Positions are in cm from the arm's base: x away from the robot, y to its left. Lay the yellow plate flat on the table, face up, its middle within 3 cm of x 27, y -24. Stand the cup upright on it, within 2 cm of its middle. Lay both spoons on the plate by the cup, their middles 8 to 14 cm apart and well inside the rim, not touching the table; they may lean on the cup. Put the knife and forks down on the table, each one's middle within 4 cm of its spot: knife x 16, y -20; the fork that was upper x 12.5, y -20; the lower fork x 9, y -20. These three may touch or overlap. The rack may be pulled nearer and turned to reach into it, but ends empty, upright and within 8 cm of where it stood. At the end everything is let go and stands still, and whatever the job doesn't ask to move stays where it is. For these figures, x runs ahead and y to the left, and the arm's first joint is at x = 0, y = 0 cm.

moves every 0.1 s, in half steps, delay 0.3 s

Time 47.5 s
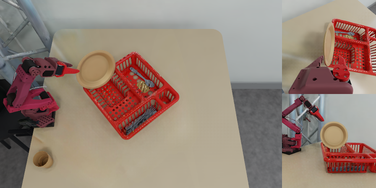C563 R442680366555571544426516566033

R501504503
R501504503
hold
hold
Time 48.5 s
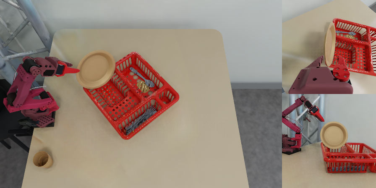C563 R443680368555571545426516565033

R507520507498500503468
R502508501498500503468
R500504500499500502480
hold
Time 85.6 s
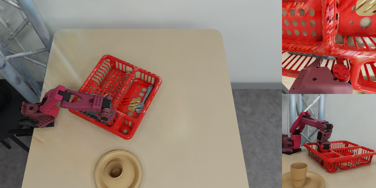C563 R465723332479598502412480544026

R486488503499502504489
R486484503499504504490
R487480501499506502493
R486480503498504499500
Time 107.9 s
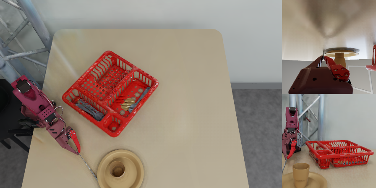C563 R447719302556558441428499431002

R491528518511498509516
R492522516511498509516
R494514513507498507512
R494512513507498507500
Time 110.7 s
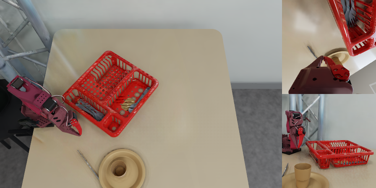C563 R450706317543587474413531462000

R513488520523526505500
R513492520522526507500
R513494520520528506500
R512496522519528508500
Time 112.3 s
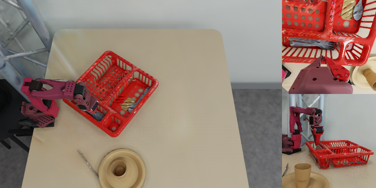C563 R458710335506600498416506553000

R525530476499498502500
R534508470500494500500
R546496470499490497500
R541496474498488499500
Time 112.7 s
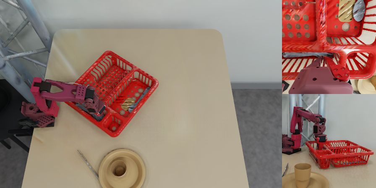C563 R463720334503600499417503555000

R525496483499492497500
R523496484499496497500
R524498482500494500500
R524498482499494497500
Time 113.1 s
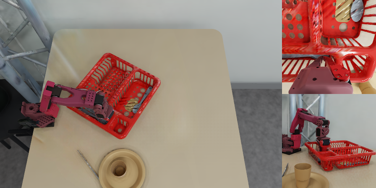C563 R470719331504600498412504548000

R519496486499496497500
R510496488
R499486497500498500500
R492476504500496500500
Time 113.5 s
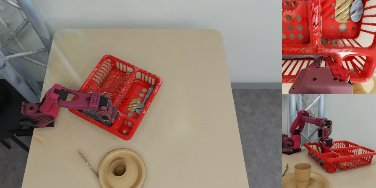C563 R474719330504600498410504543000

R497480501
R502484497
R503484495
R503484495
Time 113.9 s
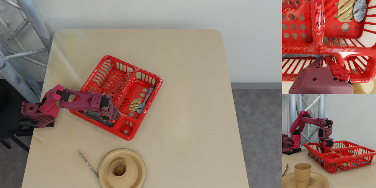C563 R473719330501600499409501542000

R502484497
R502484497
R502492497
R501496498
R500496500
hold
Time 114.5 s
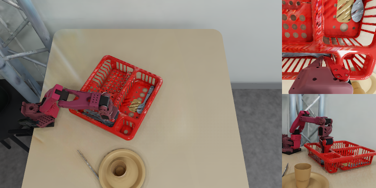C563 R473718330503600499409503541000

hold
hold
hold
R502516508501504506500
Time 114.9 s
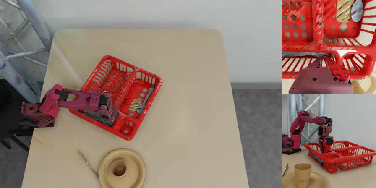C563 R474717330504600499409504541000

R508530517501510510500
R501536513500506507500
R492540512
R481524511
R475510517
R475500520
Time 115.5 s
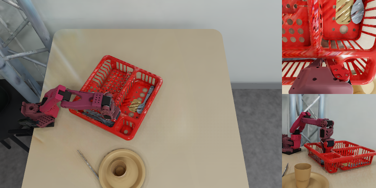C563 R473722331499600499410500544000

R475500520
R477490516
R480480513499500502500
R491458511500500500500
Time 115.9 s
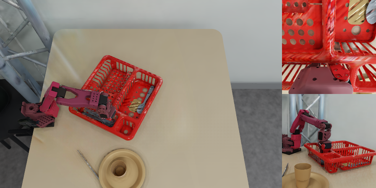C563 R468723334498600499410499544000

R497442508499502497500
R505462503500500493500
R506488502
R502500504
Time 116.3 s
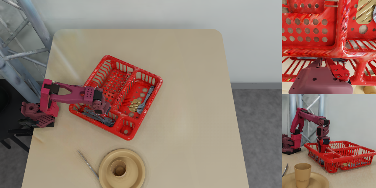C563 R464716336496600499410497544000

R503500502
R503500502
R503500502
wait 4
R496500502501500506514
R493502503501500510512
R492504502500502514528
R489502502501502517520
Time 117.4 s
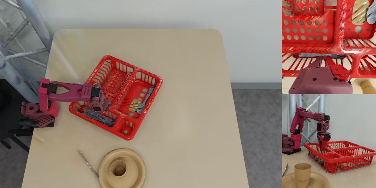C563 R465714336499600499410499543003

R488506504501500520531
R489508502501500520522
R493518496502502516522
R497528491502502516513
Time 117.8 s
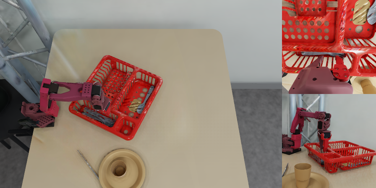C563 R464712337492600499410493543036

R501538491502500516507
R503542492502500516500
R496544495502502516500
R489542498500502514500
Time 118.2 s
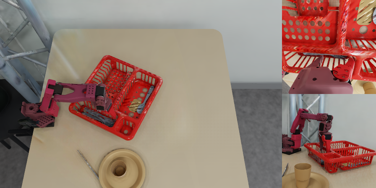C563 R464716337484599500411486543058

R494526494502502508492
R504512491501502503492
R510510488502504501482
R514510485500502500486
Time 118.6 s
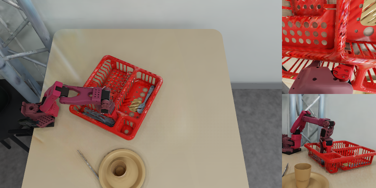C563 R464721337480598500412482543057

R512510486501502498483
R507510486500502500489
R502512489501502503485
R496514492501502506489
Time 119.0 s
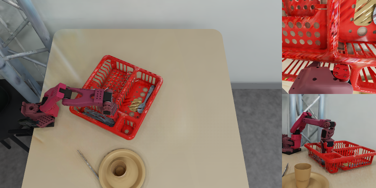C563 R469721335486599500411487543034

R489512498501504510494
R488510504499506509500
R482502505499506509500
R476494503499506509500
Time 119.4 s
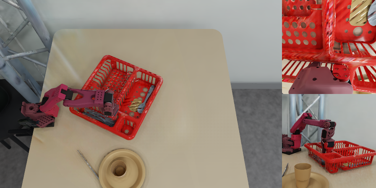C563 R469721335487599500411488543022

R478484505498508506500
R484474506498506499500
R480474508498506499500
R477474509498506499500
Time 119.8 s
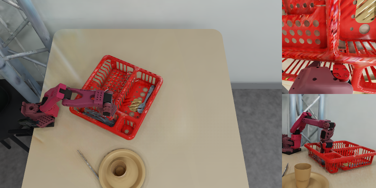C563 R466719336483598500413485547022

R480474508498504496500
R483472508499506494500
R482472510499506494500
R478472512498504492500
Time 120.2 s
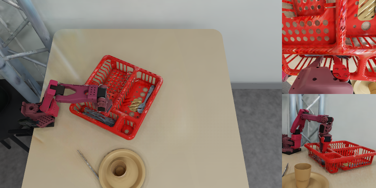C563 R462714337485599500414487550022

R472470513498504492500
R472468513499504490500
R470470514500502488500
R467472514500504486500
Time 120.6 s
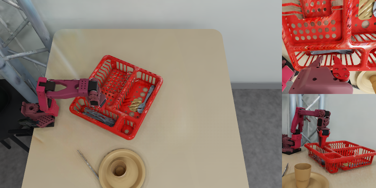C563 R459708340493600499415494553022

R467474514501504484500
R468476515502502482500
R480488508501500491500
R492500502
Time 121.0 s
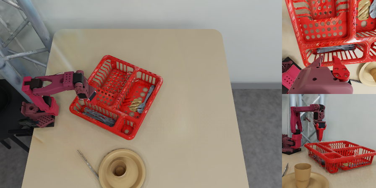C563 R453701343506600499416505555022

R496504499
R496502499
R496502499
R496504499
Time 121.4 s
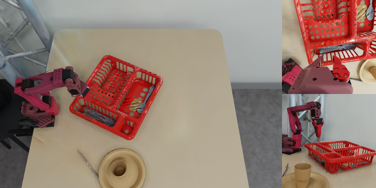C563 R451699344510599500417509554022

hold
hold
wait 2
R522510488499496504511
R545520475497490508511
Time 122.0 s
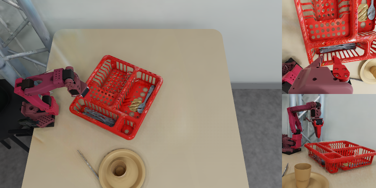C563 R451699344510600500417508555022

R554534469498486518525
R554542466499486523520
R535532475501490517512
R520542484501496520512
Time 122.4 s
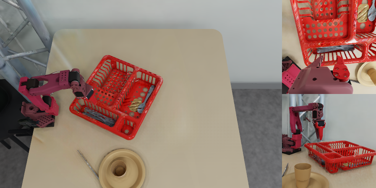C563 R458703341502600499412502547042

R518560488501496524510
R519562486502498523506
R522552485501500513500
R509544489501502510500
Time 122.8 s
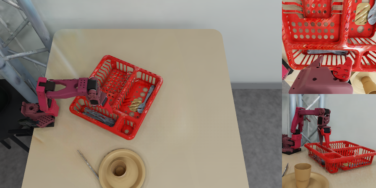C563 R463712338489599499410490543058

R498542496501500510500
R496540499500498507500
R496540499500498507500
R502524494501500506492
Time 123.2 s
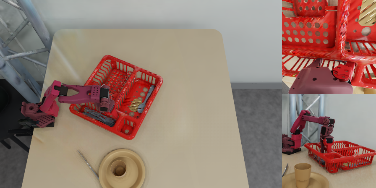C563 R465719337484599500411486543058

R508510488501502503492
R510510488502502501482
R512510489500500500486
R512510489502500501491
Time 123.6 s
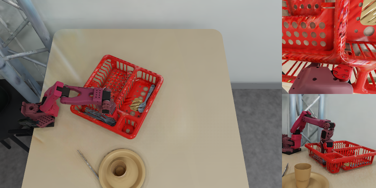C563 R467722337484599500411486543050

R510510488500500500490
R510510488501500498491
R507508490500502500494
R503510492501502503489
